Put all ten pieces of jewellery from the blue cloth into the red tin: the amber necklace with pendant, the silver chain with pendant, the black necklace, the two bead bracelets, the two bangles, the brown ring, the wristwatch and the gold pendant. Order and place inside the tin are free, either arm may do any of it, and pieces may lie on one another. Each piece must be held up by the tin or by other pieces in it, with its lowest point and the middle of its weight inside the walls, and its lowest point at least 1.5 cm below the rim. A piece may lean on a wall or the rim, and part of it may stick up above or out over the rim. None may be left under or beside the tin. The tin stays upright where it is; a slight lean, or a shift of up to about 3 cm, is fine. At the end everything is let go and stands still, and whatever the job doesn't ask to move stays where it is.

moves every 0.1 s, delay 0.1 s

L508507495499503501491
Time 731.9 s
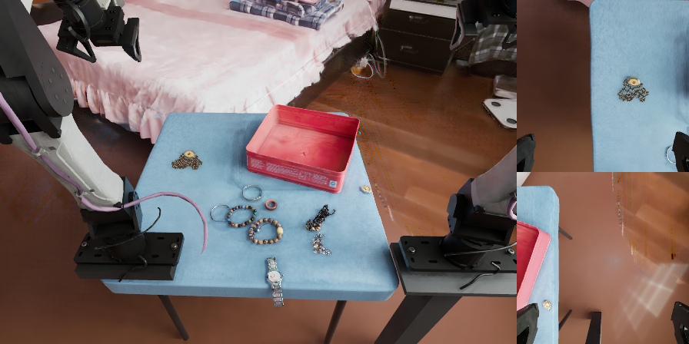C544 R605566394503588547600500493090 L428569401500590544600502496090

L516514490498505502491
L532528477495512504475
L544535468494516505479
L551539462492522506470
L552541463490524507480
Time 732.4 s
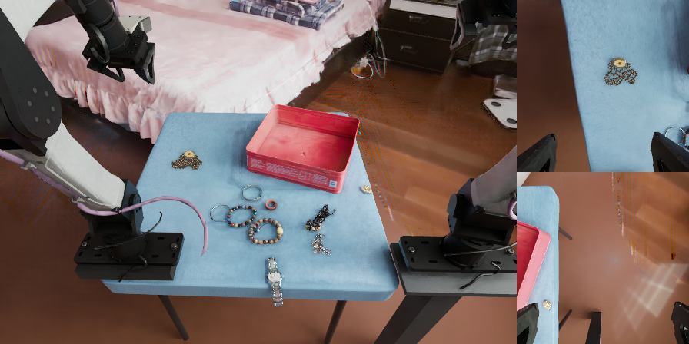C544 R605566394503588547600500493090 L443582392505594535597504475052

L551543465489527508480
L551545466488528508490
L551546466488529508495
L552547468489529508500
L552550468490526507500
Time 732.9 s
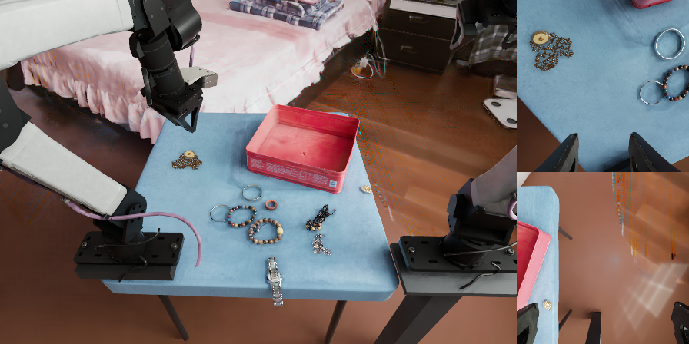C544 R605566394503588547600500493090 L467601376506599515574506433032

L551551469491524506500
L545548472493518505500
L540545476495514503500
L526538481496507502500
L514532485497502502500
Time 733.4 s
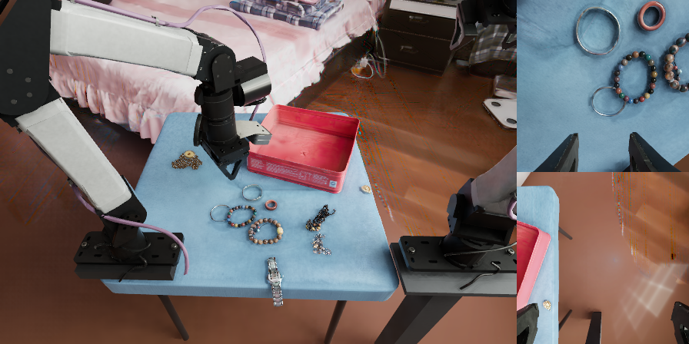C544 R605566394503588547600500493090 L484620364499600505550504413032

L506519491
L502510495
L500503496
L497502495
L496502494497499502500
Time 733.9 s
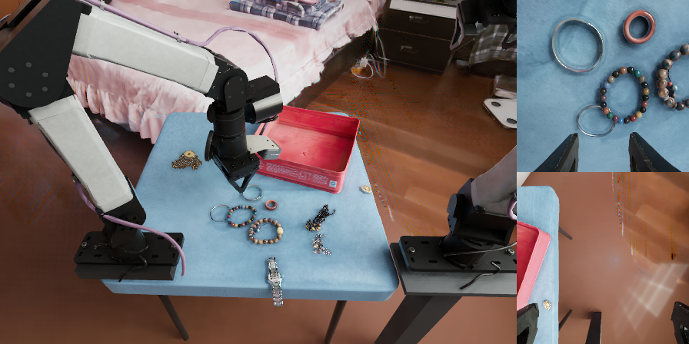C544 R605566394503588547600500493090 L487625364500600505550504414032

L495503493497500503500
L495503493497500503500
L495502494497500503500
L495501496
L496500498
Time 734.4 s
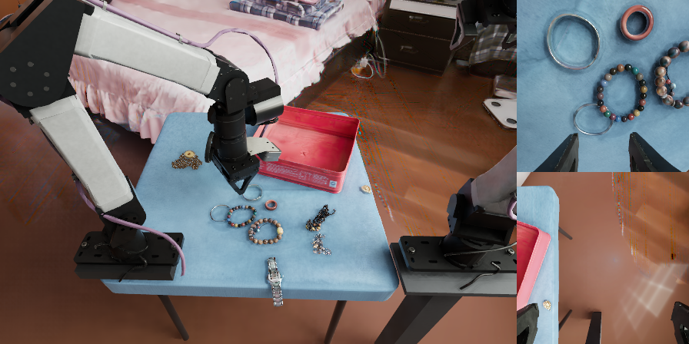C544 R605566394503588547600500493090 L486625362499600503551503414032

L498500499
hold
hold
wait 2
L504512505502500498500
L507525510503500496500
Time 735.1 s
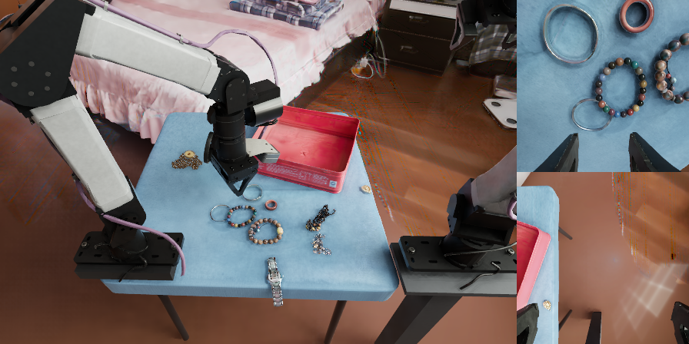C544 R605566394503588547600500493090 L486626362498600502550503414032

L506536510502500496500
L506539510502500496500
L507529510503500496500
L508520509503500496500
L509513509503500495500
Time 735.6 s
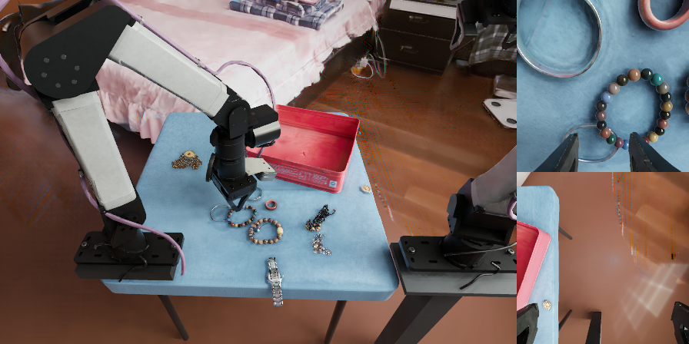C544 R605566394503588547600500493090 L484640362496600501551503414032

L507511508503500496500
L504512506503500497500
L503512505502500497500
L501513504502500498500
L500513503
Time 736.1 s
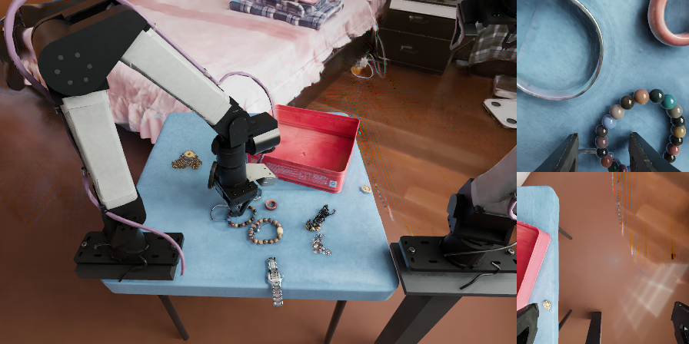C544 R605566394503588547600500493090 L484644362497600502552503414032

L499510502
L497511501501500499500
L498507502
L499503502
L500503503500500500484
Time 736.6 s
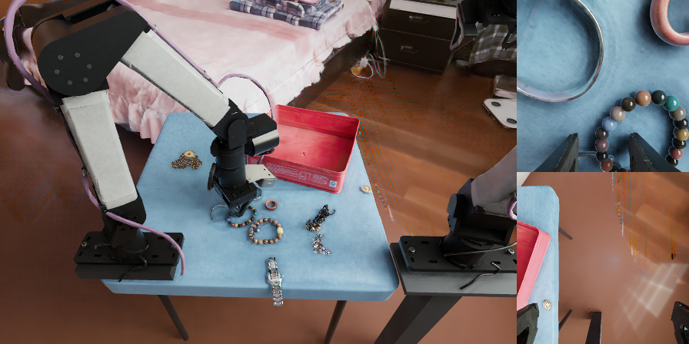C544 R605566394503588547600500493090 L484644362498600502552503414032

L500503503501500500484
L502503503501501499475
L502503501501502499483
L502503501501502500493
L501503502501501500493
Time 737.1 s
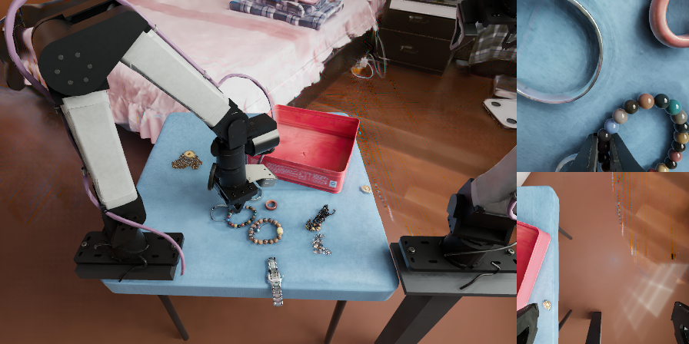C544 R605566394503588547600500493090 L485644362498600502552503414007

L501503502501501500493
L501503502
L501503502
L501503502
L501503503
L501503502
L495489498499501502493
L489474494497501505493
L491447498497501505493
L498422505
L513415523
L517421536500501500493
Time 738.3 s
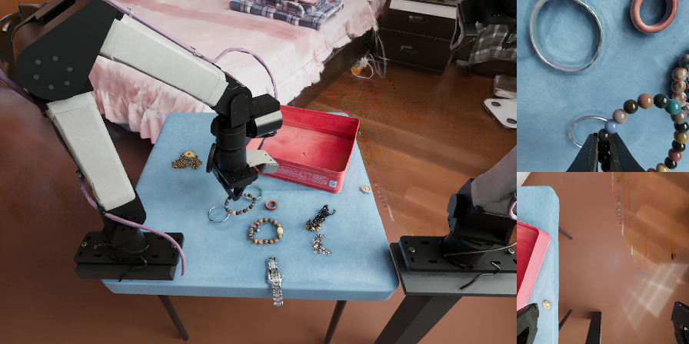C544 R605566394503588547600500493090 L487625365498600502551503414007

L522443549
L525461557498502504493
L529478562497502504493
L532485565499503502493
L532497561501503500493
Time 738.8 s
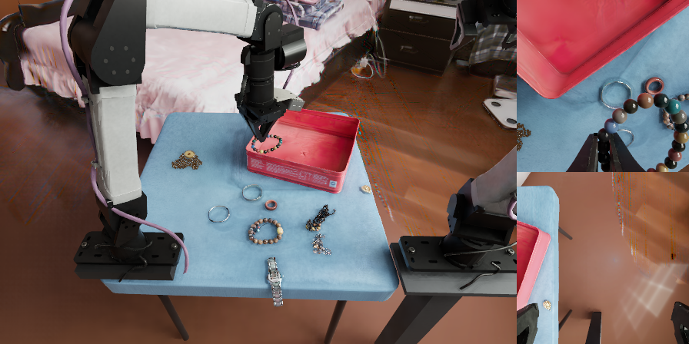C544 R605566394503588547600500493090 L504610391498600502553503415007

L530507555502503498493
L521534540502502498493
L515555530503502498493
L507564517502501499493
L506565512502501498493
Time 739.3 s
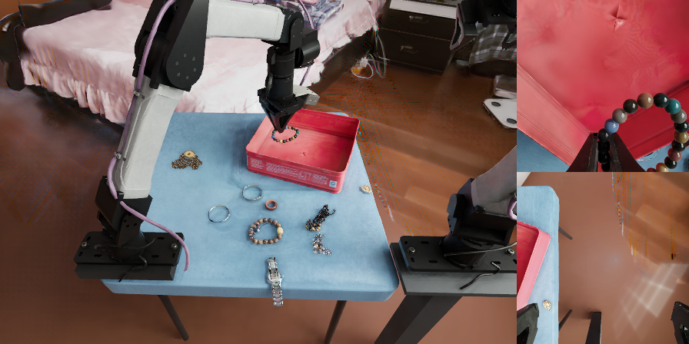C544 R605566394503588547600500493090 L512625405498600501551502414007

L505550510503501498493
L504537510504501497493
L504520510504501497493
L503512509503500498493
L502505508502500498515
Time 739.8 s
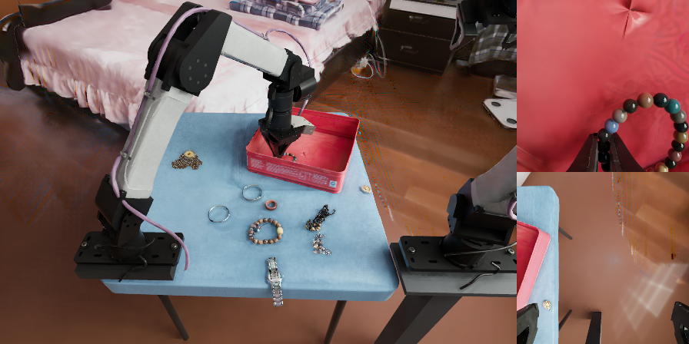C544 R605566394503588547600500493090 L512641405497600501551502414007

L501503506502500499515
L500502505501500499512
L499502505
L499502504
L499502504
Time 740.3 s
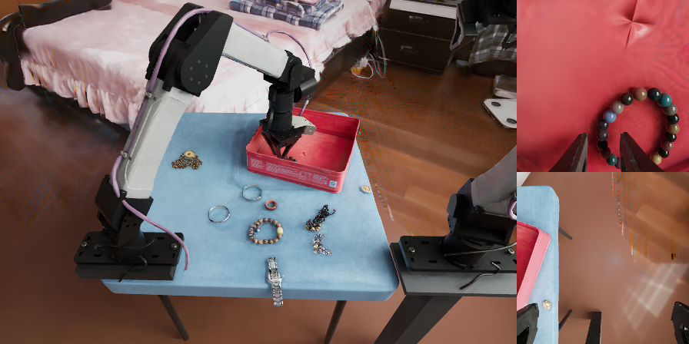C544 R605566394503588547600500493090 L512641405498600502551502414021

L499501504
L499501502
hold
hold
hold
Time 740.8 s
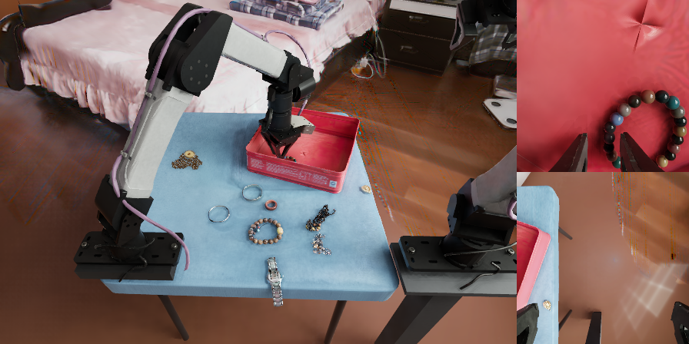C544 R605566394503588547600500493090 L512641406498600502551502414021

hold
L497487497499500502500
L493474493497500503500
L494449488498501503500
L497426486500502501500
L500421467503505498500
L501423450505508496500
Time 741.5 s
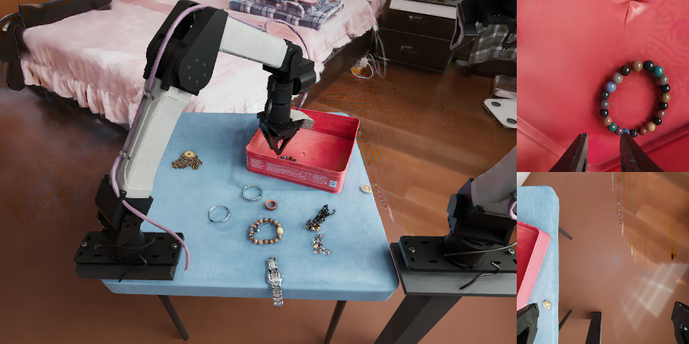C544 R605566394503588547600500493090 L510630404496600499550502413021

L498447426504512497507
L495470417502513498507
L491489416501513500508
L494494421502512498505
L498496424503511495500
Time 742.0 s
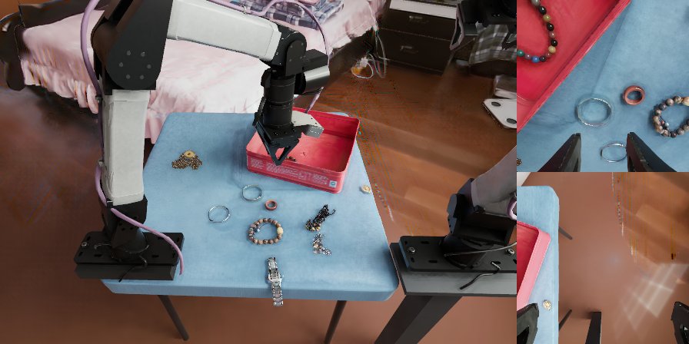C544 R605566394503588547600500493090 L507619370495600500530502404031

L500498425504510494500
L502505435503507493500
L504512444503504493500
L502518463502500495500
L501519478502497496500
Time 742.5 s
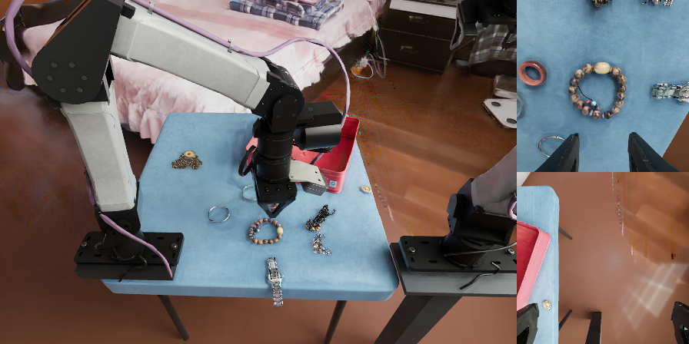C544 R605566394503588547600500493090 L503626342495600502512503401032

L504509491502496495500
L506501497502497495500
L508496499501497495500
L506495499501498496500
L504495499501499497500
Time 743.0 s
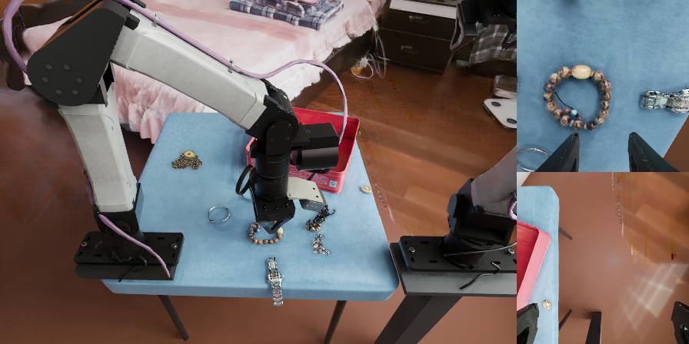C544 R605566394503588547600500493090 L504629341497600502516503401032

L502495499
L502495499
L501495499
L501496500
L500497500
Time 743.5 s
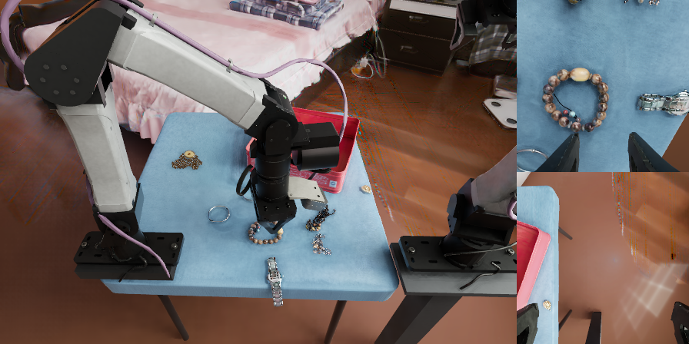C544 R605566394503588547600500493090 L504628340499600503517503401032

hold
hold
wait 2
L503511500500498499500
L506522501500496498500
L506532501500495499500
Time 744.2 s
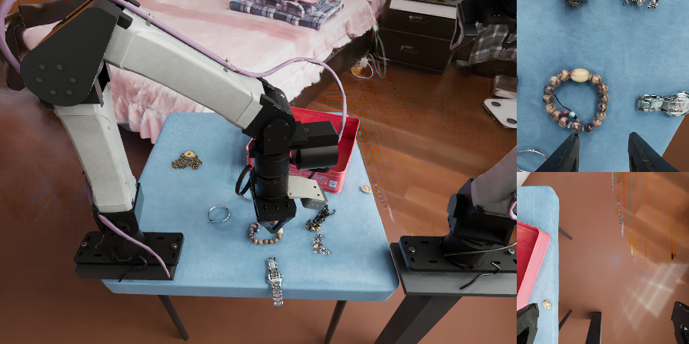C544 R605566394503588547600500493090 L504630340500600503518503402032

L505537501500495500500
L504535501500497501500
L503528500
L504522500
L503519500
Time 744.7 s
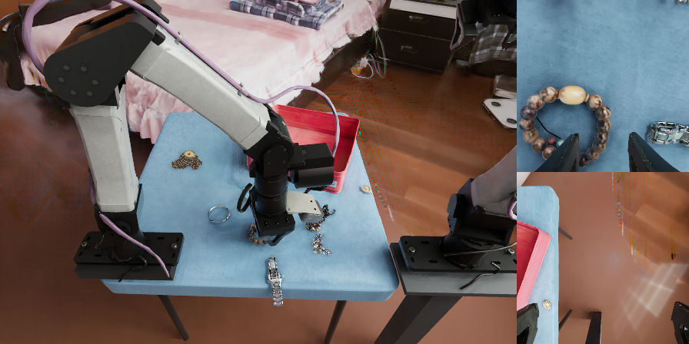C544 R605566394503588547600500493090 L504640340500600503521503402032

L501518500
L499518500
L497517500500500502500
L495517500
L496511500500500503500
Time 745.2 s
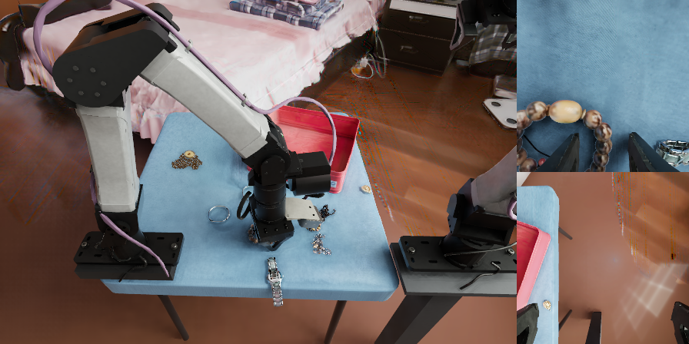C544 R605566394503588547600500493090 L504644340501600503522503402032

L497506500500500503500
L497506500499500503487
L498506500500500503487
L499505500500500502474
L499505500500500502481
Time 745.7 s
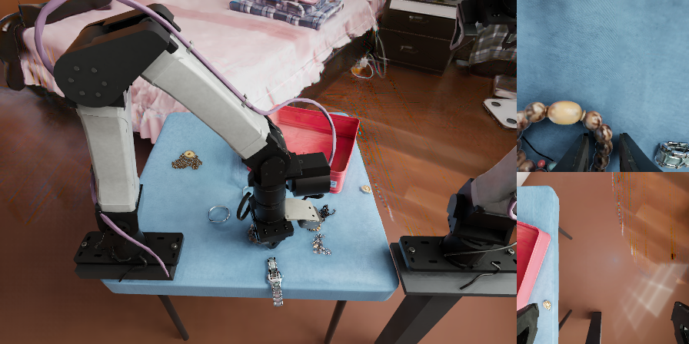C544 R605566394503588547600500493090 L504644340501600503522503402010

L499505500500500502490
L499505500500500502491
L499505500500500502491
L499504500
L499504500
L499504500
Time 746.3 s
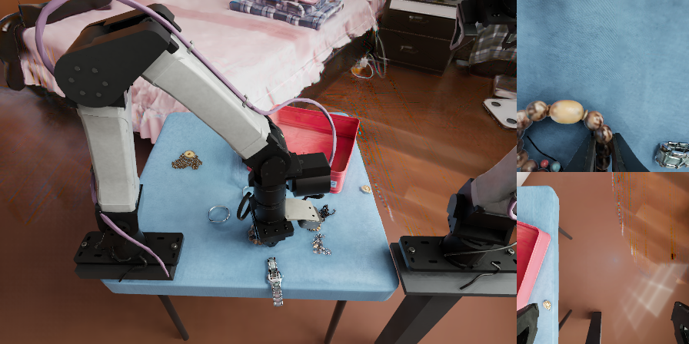C544 R605566394503588547600500493090 L504644340500600503522503402010

L499504500
L499504500
L493490499499500504491
L486475498499500507491
L491449505499500507491
L500426511499500504491
L519423531500500498491
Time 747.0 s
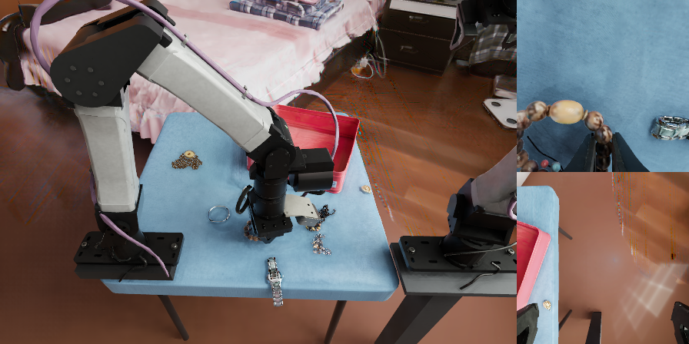C544 R605566394503588547600500493090 L504634340496600502521503402010

L526433549500500497491
L529455563500501497491
L532472567500503498491
L534486567500505498491
L537490568500506496491
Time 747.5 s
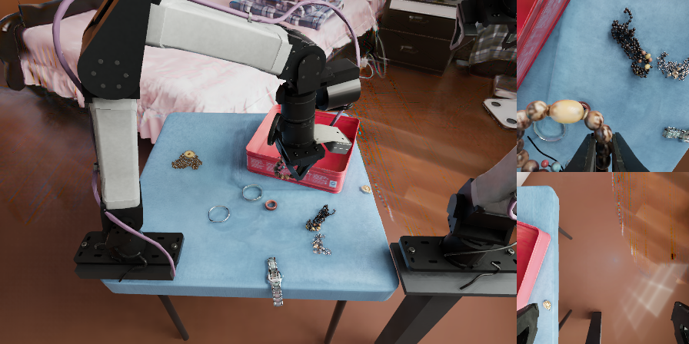C544 R605566394503588547600500493090 L522615366506600505527504404010

L541493569501506492491
L543494569502506490491
L538515558502505490491
L534535548502505490491
L520552527501505494491
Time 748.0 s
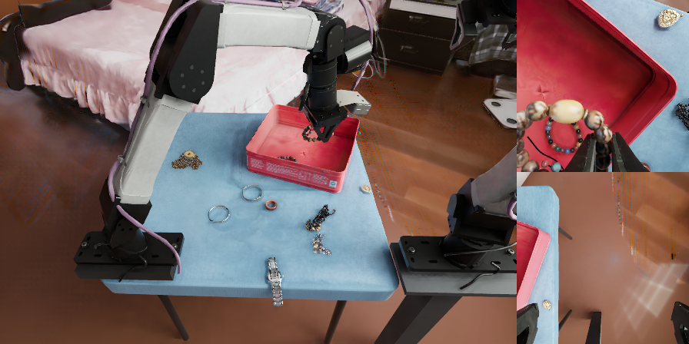C544 R605566394503588547600500493090 L538618392515598508525504403010

L515558517501504495491
L508548508500503496491
L506538506500502496491
L506522506500502496491
L505513505500501496491
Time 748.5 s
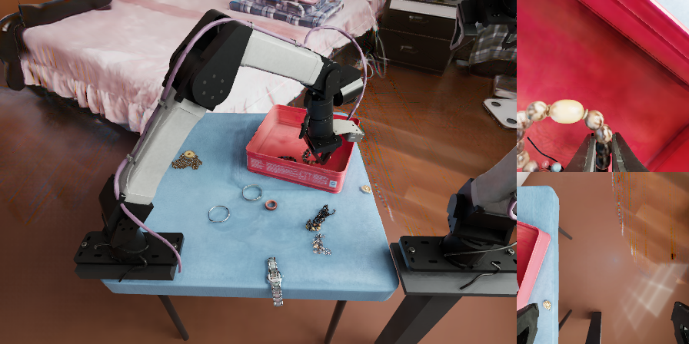C544 R605566394503588547600500493090 L539638394514599507523503403010

L504506505500501496515
L501505504500501497515
L501503503499501498512
L501501504
L501500504
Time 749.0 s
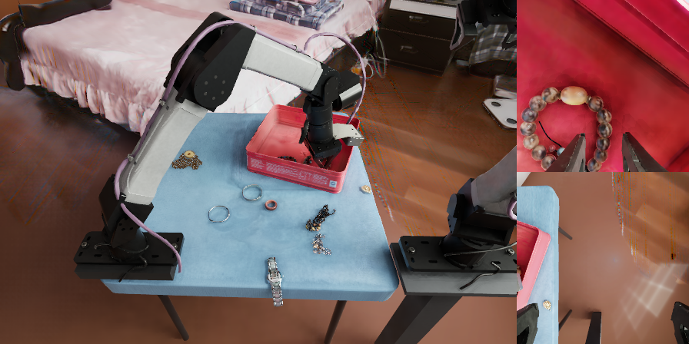C544 R605566394503588547600500493090 L539639394516598507523504403024

L501500504
L501500503
L502500502
L502501501
hold
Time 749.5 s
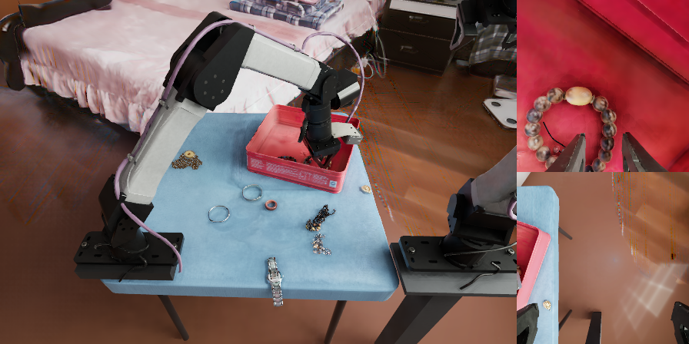C544 R605566394503588547600500493090 L539639395517598506522502402024

hold
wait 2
L501498501
L498485499500500501500
L495473497499500502500
L482456500499498502500
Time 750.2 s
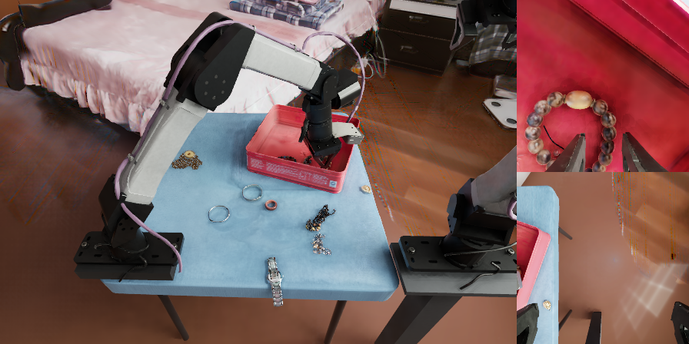C544 R605566394503588547600500493090 L540639395518598506522502402024

L469444502500496502500
L445442508500488502508
L428445512502481502508
L412462511500471505522
L408477510498463507518
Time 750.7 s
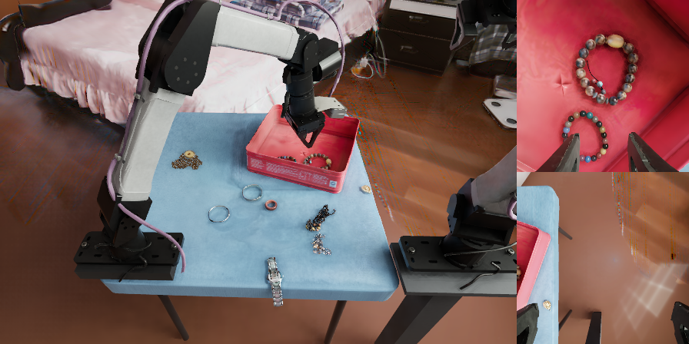C544 R605566394503588547600500493090 L521621400516598508537502407040

L409488509496456508526
L410492508496452508518
L410493508495450507517
L410493508495450506508
L411496508496453505500
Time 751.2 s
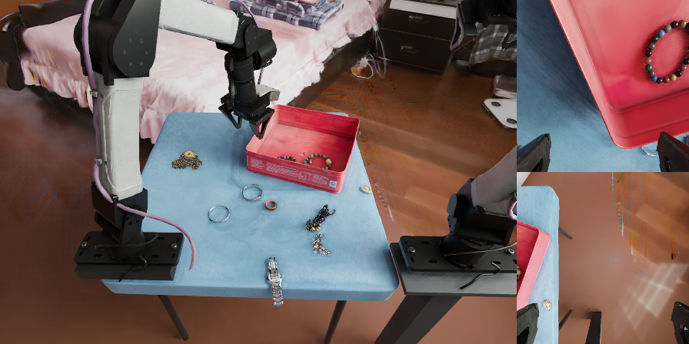C544 R605566394503588547600500493090 L486620407504600506583500444073

L413500507496457505500
L422506505497466504500
L431510505498473503500
L451516500499484503500
L468519497499492503500
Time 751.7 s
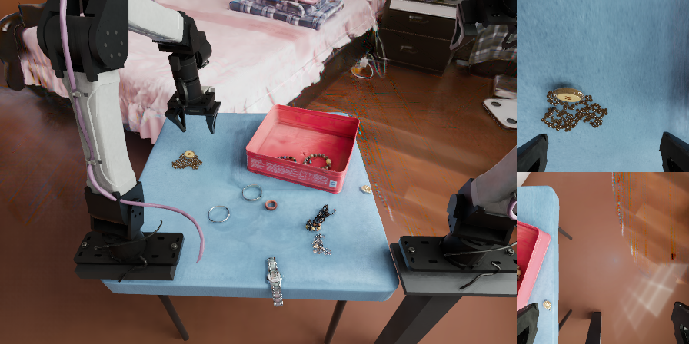C544 R605566394503588547600500493090 L455624412500600500599500488073

L484514495500498503500
L493508494
L496504495
L496503494
L496503493498500503500
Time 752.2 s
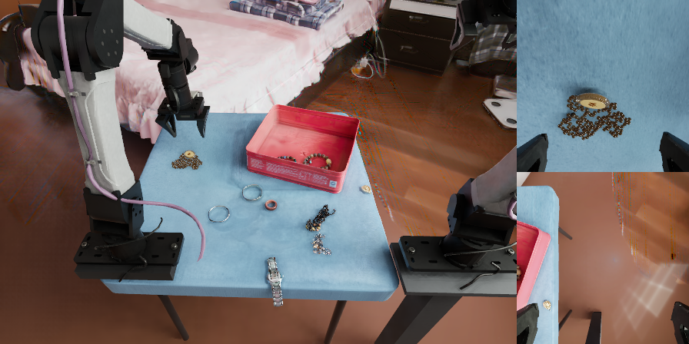C544 R605566394503588547600500493090 L453627413500600502600500490073

L496503492498500503500
L496502493498500503500
L497501494
L498499497
L499499497
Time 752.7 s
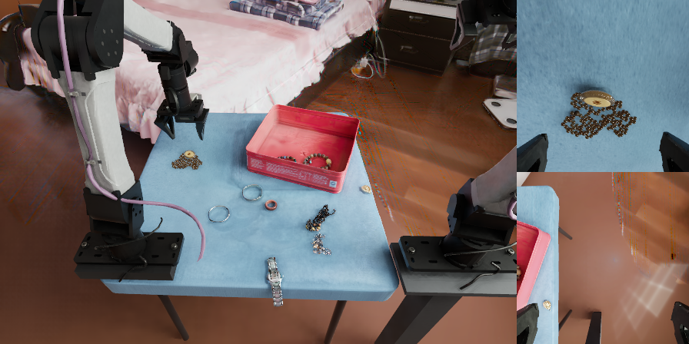C544 R605566394503588547600500493090 L451628412497600501599503490073

L500498497
L500498498
L500498499
hold
hold
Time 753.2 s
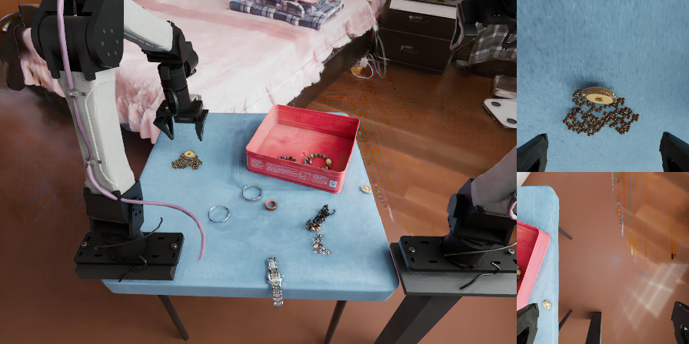C544 R605566394503588547600500493090 L451628411497600499599503490073

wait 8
L499510505502500499500
L498522510503500499500
L498532509
L498538508
L498538505499500500500
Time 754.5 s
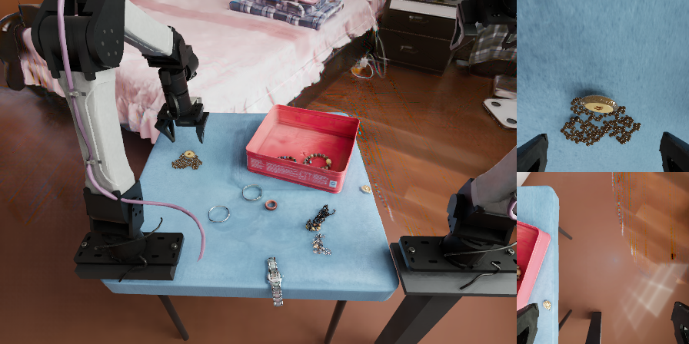C544 R605566394503588547600500493090 L451633412497600502600503491073

L498534504
L498527504
L498524503
L498523501
L497524500
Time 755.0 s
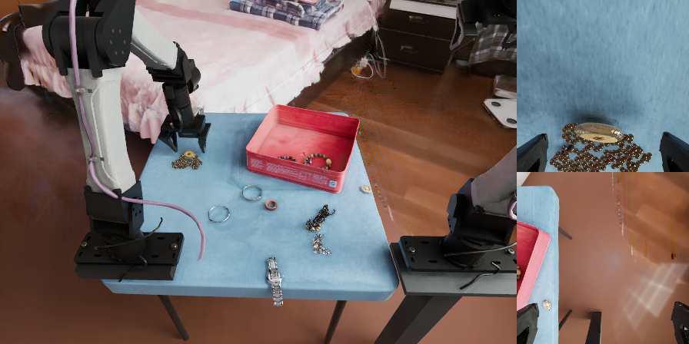C544 R605566394503588547600500493090 L451641412497600502600503491073

L497524498
L497524497
L497521497
L497519497498501500500
L497517496497501500500
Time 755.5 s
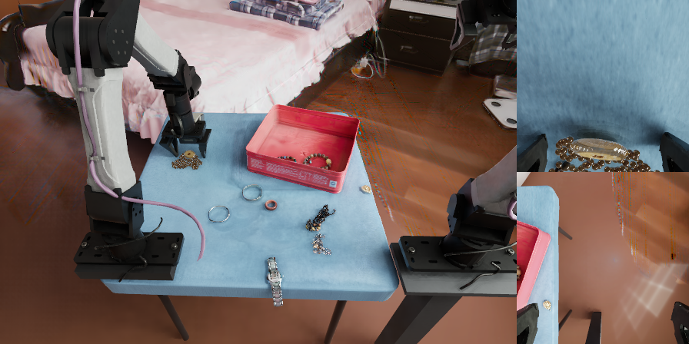C544 R605566394503588547600500493090 L451644411497600502600503491073

L497517495497501500500
L497516496497501500485
L497514496497501500485
L497514496497501500460
L497513497497500500460
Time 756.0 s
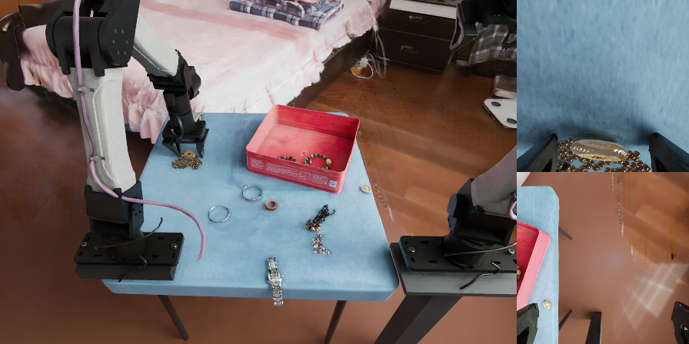C544 R605566394503588547600500493090 L451644412497600503599503490043

L497513497497500500460
L497513497497500500462
L497513497497500500462
L497513497497500500462
L497513497
L497513497
L497513496497500501490
L497513496497500501490
L496499490494500501490
L495485484491500501490
L500459485492500501490
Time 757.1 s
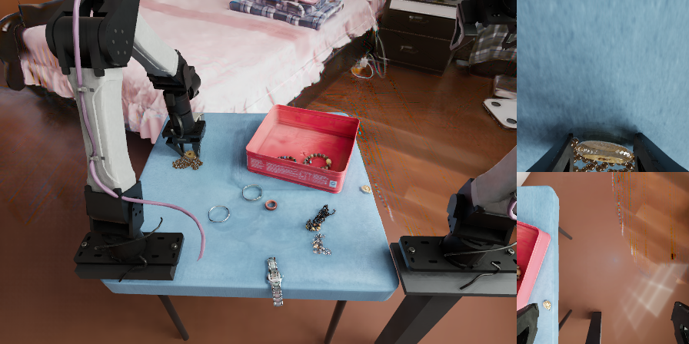C544 R605566394503588547600500493090 L450644410497600500599503490038

L507433491494500501490
L528420504500501500490
L546419509504502500490
L565438507504503500490
L572455504503503501490
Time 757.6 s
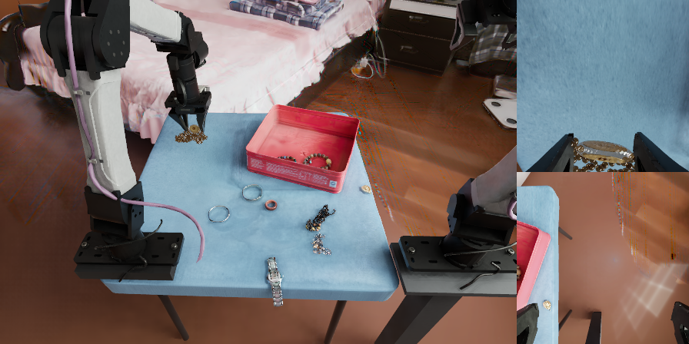C544 R605566394503588547600500493090 L463619415498600503599502486038

L574471506503502501490
L574483509503502502490
L575491510504502502490
L576492512506503501490
L576496515508503499490
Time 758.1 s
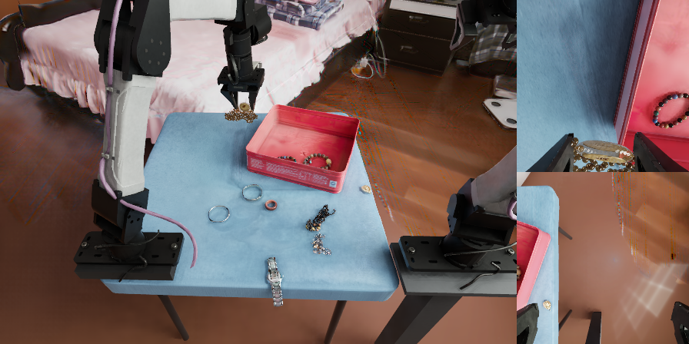C544 R605566394503588547600500493090 L494611419500600510597502477038

L574500518509503498490
L560524517509502498490
L547546515509501498490
L525559508505500499490
L515562508504499499490
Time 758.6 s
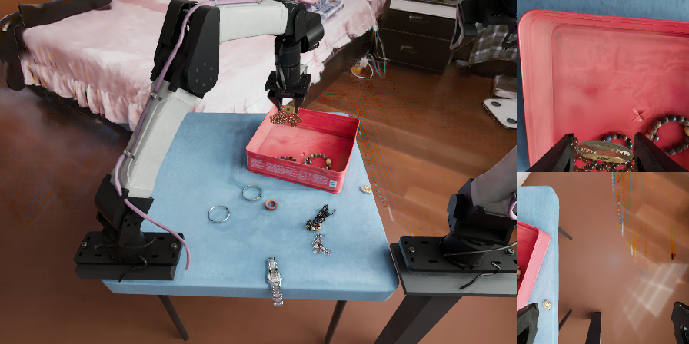C544 R605566394503588547600500493090 L521623422503598517595502469038

L508549508504498499490
L506536508504498499490
L506521507504499498490
L505512506504499499490
L504506505503499499515
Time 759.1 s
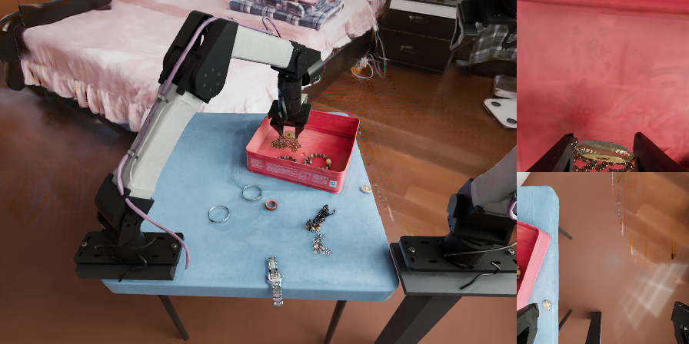C544 R605566394503588547600500493090 L521638422502598517595503470038

L504504504502499500515
L503503503502499500513
L502503502
L502503502
L502503502
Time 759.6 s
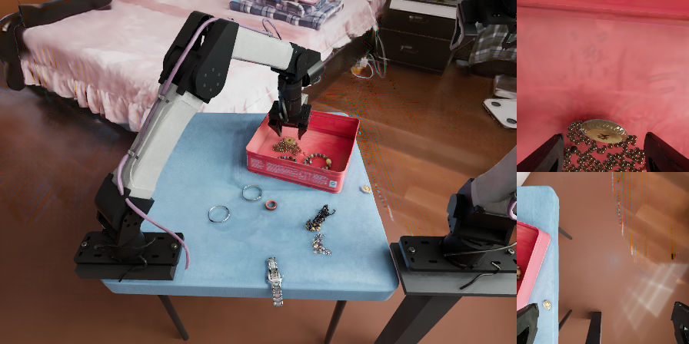C544 R605566394503588547600500493090 L521638423503598518595502470052

L501503501
L500503500
hold
hold
hold
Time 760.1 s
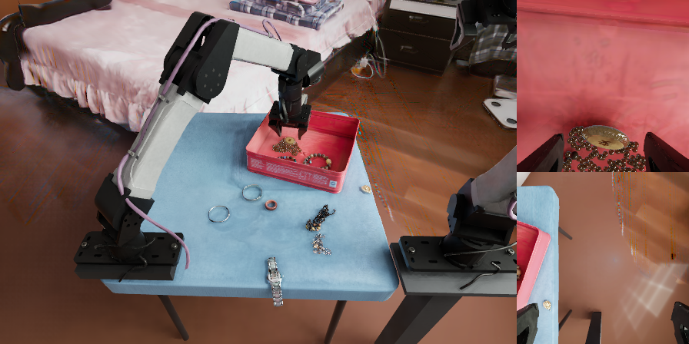C544 R605566394503588547600500493090 L521639424503598520596503471052

hold
L498487497499500501500
L496473495498500502500
L491454485
L488437477500500499500
L477437455499501498500
L469439438499501497500
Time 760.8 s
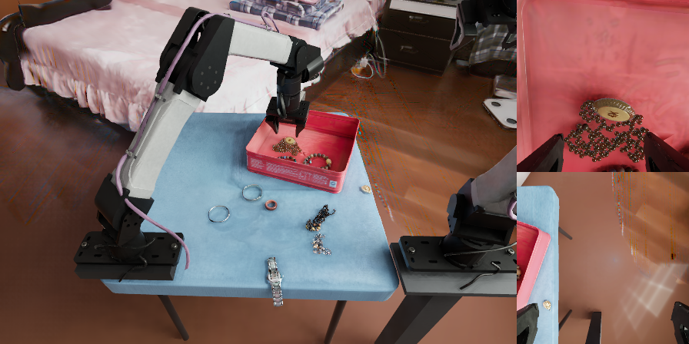C544 R605566394503588547600500493090 L517630418500599517596505472052

L463455426496501498487
L463469424494501498487
L463482423493500499484
L462488423492500499490
L464491424493499498491
